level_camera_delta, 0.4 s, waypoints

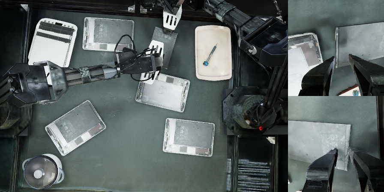R 136 819 331, -16 96 -23, 25 27 93, 18. L 96 808 187, 18 95 25, 24 -28 93, 23. Camera 840, 6 100 7, 100 -6 0

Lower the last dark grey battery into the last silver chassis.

R499493505502500502501 L501500498500500500499
